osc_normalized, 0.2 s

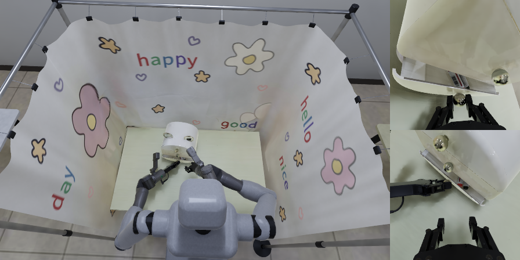R 366 69 158, 45 42 -79, 60 -80 -8, 40. L 425 155 47, 67 -60 -43, -8 -64 77, 21. Camera -86 38 1427, 49 0 -87, 3 -100 1

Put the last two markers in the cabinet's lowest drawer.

[-0.003, 0.001, -0.001, 0.001, 0.003, -0.003, -0.13, 0.064, -0.009, 0.000, 0.000, 0.000, 0.000, 0.63]
